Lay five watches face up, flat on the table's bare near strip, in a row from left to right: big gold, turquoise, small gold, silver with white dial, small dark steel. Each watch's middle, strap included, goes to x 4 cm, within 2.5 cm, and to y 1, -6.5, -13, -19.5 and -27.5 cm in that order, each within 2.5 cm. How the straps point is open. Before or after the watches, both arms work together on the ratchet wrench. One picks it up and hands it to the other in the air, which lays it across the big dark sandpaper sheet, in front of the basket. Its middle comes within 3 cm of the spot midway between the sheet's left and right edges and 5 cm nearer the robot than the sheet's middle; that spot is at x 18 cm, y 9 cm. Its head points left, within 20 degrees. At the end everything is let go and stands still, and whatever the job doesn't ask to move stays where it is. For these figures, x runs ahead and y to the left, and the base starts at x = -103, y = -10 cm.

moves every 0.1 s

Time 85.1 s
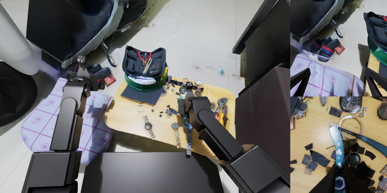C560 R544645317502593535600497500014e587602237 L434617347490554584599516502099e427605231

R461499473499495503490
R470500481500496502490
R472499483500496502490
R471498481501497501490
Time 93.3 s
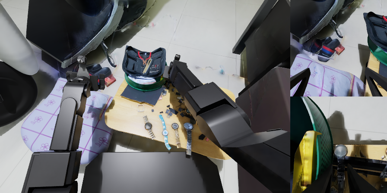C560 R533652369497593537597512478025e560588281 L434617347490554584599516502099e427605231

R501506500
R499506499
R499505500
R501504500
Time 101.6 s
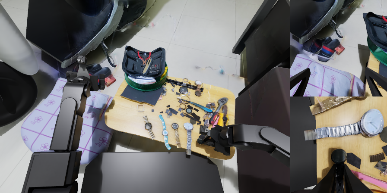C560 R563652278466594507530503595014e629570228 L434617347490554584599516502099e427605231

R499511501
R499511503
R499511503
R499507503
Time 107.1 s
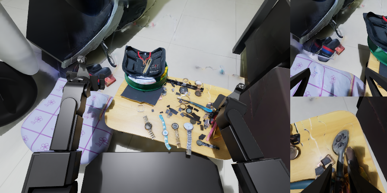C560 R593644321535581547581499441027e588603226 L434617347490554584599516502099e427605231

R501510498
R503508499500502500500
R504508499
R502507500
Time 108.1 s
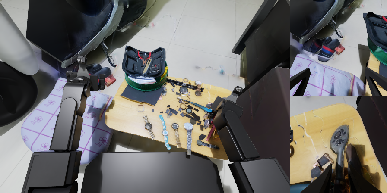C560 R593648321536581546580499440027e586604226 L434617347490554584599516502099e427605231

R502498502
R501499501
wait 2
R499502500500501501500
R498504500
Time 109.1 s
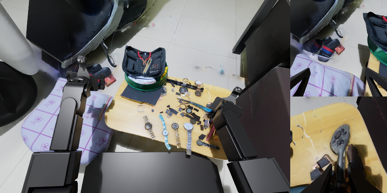C560 R593650321535581546579500439027e585604226 L434617347490554584599516502099e427605231

R499506499
R500504499
R500503499
R500502499
R500502499
R500502499
R500502499
R500502499
R500502500
hold
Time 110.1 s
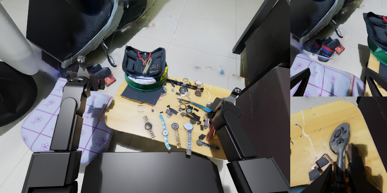C560 R593651321535582546579500439027e585604226 L434617347490554584599516502099e427605231

hold
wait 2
R499503500
R499506500
R499508499
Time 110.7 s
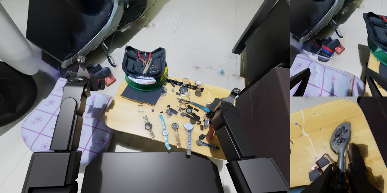C560 R593652321535581546579500439027e584604226 L434617347490554584599516502099e427605231

R500508499
R500507499
R500504499
R500502499
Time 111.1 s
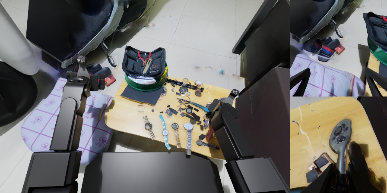C560 R593654321535582546579500439027e583605226 L434617347490554584599516502099e427605231

hold
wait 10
R500501500499500500473
R500501500499500500473
R500500501500500500483
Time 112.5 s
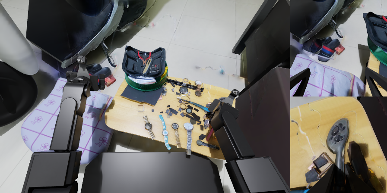C560 R593654321535582546579500439018e583605226 L434617347490554584599516502099e427605231

R501500501500500500483
R500500501500500500483
R501497501
R501494502
R502489503
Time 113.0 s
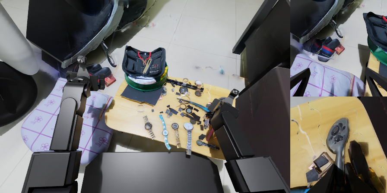C560 R592654321534583544579500438018e584605226 L434617347490554584599516502099e427605231

R502486503
R502482503
R503477504503499498490
R504475506504499497490
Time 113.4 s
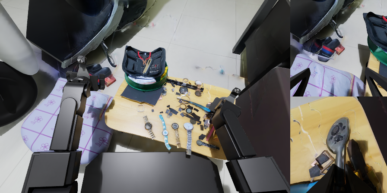C560 R592651320534584542578500438018e584604226 L434617347490554584599516502099e427605231

R503476505503499498490
R502483504503499499490
R503486505504499498490
R503490503503499498490
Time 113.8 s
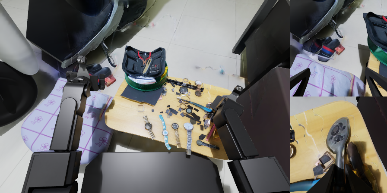C560 R592648321534584543578501438018e585604227 L434617347490554584599516502099e427605231

R503491503
R503492502
R503491502
R502494501
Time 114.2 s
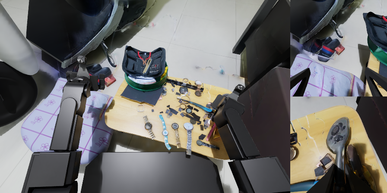C560 R593646322534582545579501438018e586604227 L434617347490554584599516502099e427605231

R501498500
hold
hold
R492497499500495500490 L504501498499505500466
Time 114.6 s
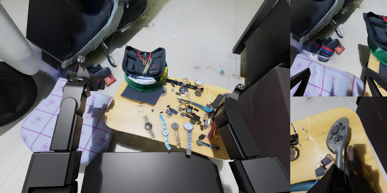C560 R592645322534582546579501439018e586604226 L435617347492554584599515500092e426605231

R484493498500490500490 L509501495498510501466
R476489497500485500490 L507501492498514503481
R473488496500482500490 L512502489498517502500
R472486496500482500490 L512505487497517502500
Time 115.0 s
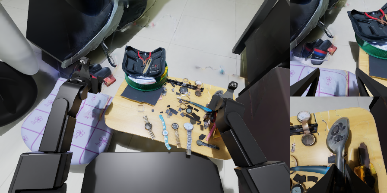C560 R583640321524582552591500458018e591602224 L440617345509557582597515479065e419602230

R472486496500482501490 L514504488497518502500
R471487497501482501490 L513503489498518503500
R472489496500482501490 L512503490498517503500
R471492495499482501490 L513504490497517502500
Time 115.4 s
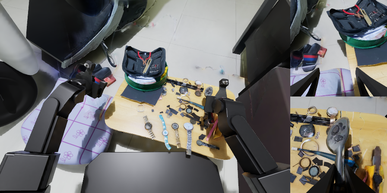C560 R573636321511582557598500481018e596600222 L446618340526559576589516457065e411598230

R471493496500482500490 L514503491498517502500
R471496496500482501490 L511502494498517502500
R471498496500483501490 L511503494497517502500
R473498497500483501490 L510504494498517503500
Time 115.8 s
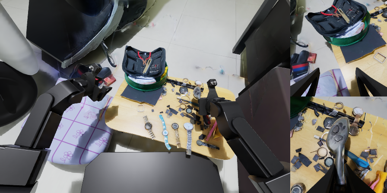C560 R560634318494582557599500510018e601597224 L454618335546562563572515432065e403593234

R471498497500482501490 L511504493498517502500
R473496501501482500490 L511504493497517502500
R472493504501483501490 L510504494497517503500
R473492506501483501490 L510504494497516502500
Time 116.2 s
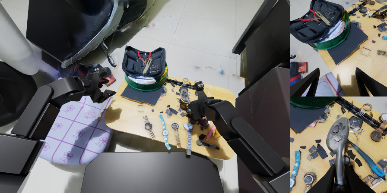C560 R548634316479583552593500537018e604595227 L461619331560565547551513415065e399589241

R472493504501482501490 L511504494497516502500
R474495503501483500490e501498518 L510505493497517502500
R474497503501483500490e499499519 L511504494497517502500
R473499503500484501490 L509504495497516503500
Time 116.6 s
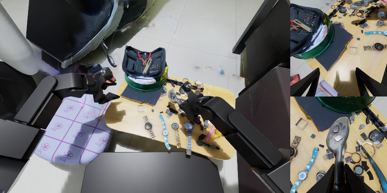C560 R538632315467582547581499558018e605594233 L466620328568567530530511405065e398585249

R473499504499484501490 L511504494497516502500
R474498505500483500490 L511504494497516501500
R475498505500483500490 L512504494497516501500
R474498504500484501490 L513504494497517502500
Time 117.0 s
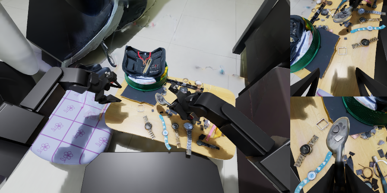C560 R526631313456582536563500578018e604592242 L470621323572569509506508400065e398581258

R474499504500484500490 L518504494497517501500
R472499503499483500490 L520503494497517501500e509485533
R473498505500484501490 L518503494497516501500e507482532
R479497507500491501490 L506504497499511503500
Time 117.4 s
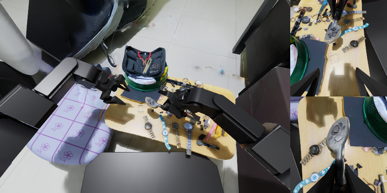C560 R516631312449583524540499592018e602590253 L477622320570570488479504402065e402576271

R482498505499493501490 L506503498499508501500
R481498503499491501490 L510504494498510501500e505488519
R481497505500491501490 L515500497498509500500e505483523
R483496506500493502490 L507500499500508502500
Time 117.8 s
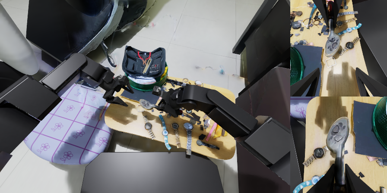C560 R512631312447583517529499596018e600589258 L481622317568570478467502406065e404572277

R486497506499495502490 L503502499499505501500
R487498505499496501490 L506503496498505500500e503487514
R487497506500496501490 L508501499500505500500e503482518
R487497505500496501490 L501501500501506503500
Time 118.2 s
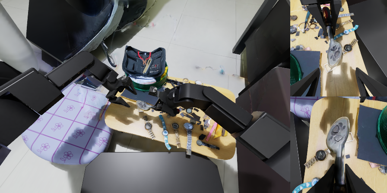C560 R508631311446583512521499598018e598589261 L484622316566569472460501408065e405567282

R487497505500496502490 L500501499500505502500
R489496505500497502490 L501501498499504501500
R492497506 Le500487510
R494497506 L502500502e500488509
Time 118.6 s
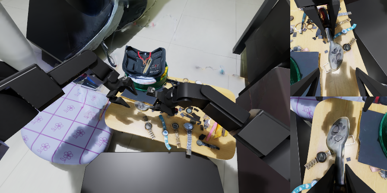C560 R506631311445583510518499598018e597588263 L484623316565570469456500410065e406565285

R494497506 L498501501
R494497506 L497501502
R494496506 L497501501
R495497504 L498501502
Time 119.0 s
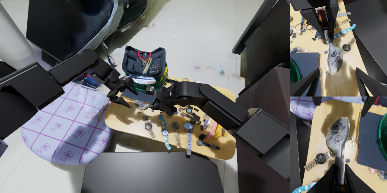C560 R505630312444582510518500598018e596588264 L484623316564570468456500410065e406563286

R498499502 L498501502
L498500501
L498501501
L498501501
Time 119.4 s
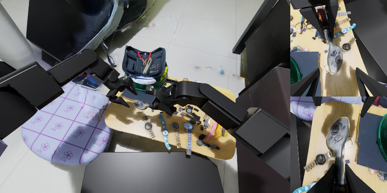C560 R505630312444582510518500598018e596588264 L484623316564570468456500410065e406563286

hold
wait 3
L506508499
L512515499500502500500
L511513497
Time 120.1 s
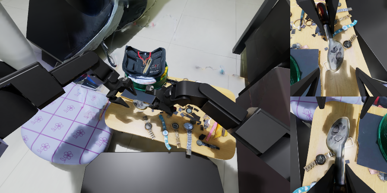C560 R505630312444582510518500598018e596588264 L483626317563571469456500410065e407563286

L518510494e511497510
L518509495e510495510
L511512495500503501500
L512507497
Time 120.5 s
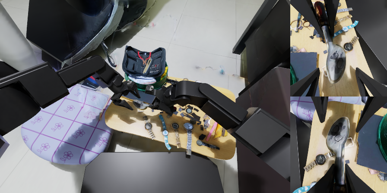C560 R505630313444582510518500598018e596588264 L487630316563571468455499411065e409562289

L513506496
L513505495
L512507494e507501504
L512508493e508500505
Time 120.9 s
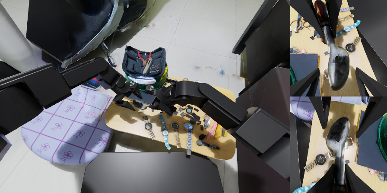C560 R505630313444582510518500598018e596588264 L489632315563571468455500411065e411562290

L510508492
L512502497
L511500498500502499460
L510500497500502499460
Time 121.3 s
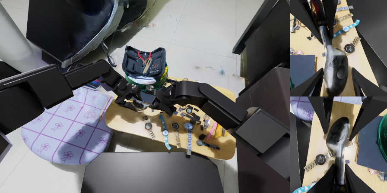C560 R505630312444582510518500598018e596588264 L490633314562571468455500411043e412562290

L508500498500501499460
L507500498500501499465
L507499498500501499465
L507499498500501499465
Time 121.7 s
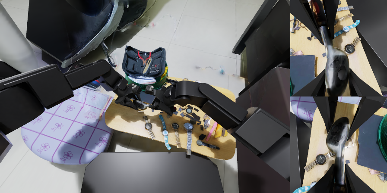C560 R505630312444582510517500598018e596588264 L490633314563571468455500411036e412562290

L507500499
L507499498
L506499498
L504500499
L504499499
L504499498
L503500499
L503500499
R499499500500500500533 L503500499
